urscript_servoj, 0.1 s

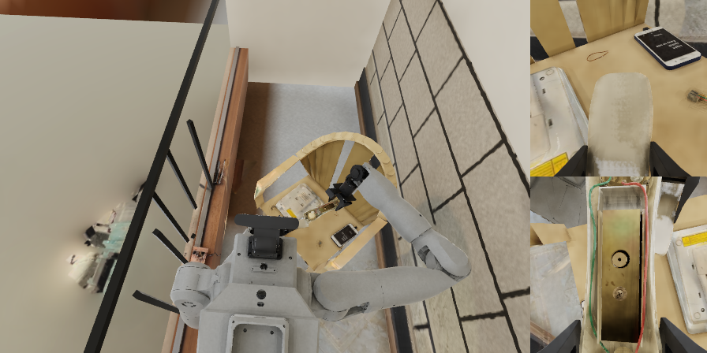R joints -75 -77 79 112 -23 -6 91, 427 -296 370, -31 36 -88, 86 49 -11, 50. L joints -11 8 -27 -107 -17 12 47, 405 -136 144, 30 -90 -33, -95 -28 -12, 40. Camera -141 -17 1523, 52 3 -86, 7 -100 0
servoj([-1.3005, -1.3400, 1.3809, 1.9520, -0.3999, -0.0989, 1.5808]) # right
rq_move(113) # right
servoj([-0.1840, 0.1380, -0.4657, -1.8667, -0.2948, 0.2159, 0.8278]) # left
rq_move(142) # left

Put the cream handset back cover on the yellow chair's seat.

rq_move(148) # right
servoj([-0.0891, 0.1538, -0.5081, -1.8068, -0.3359, 0.1627, 0.9749]) # left
rq_move(170) # left
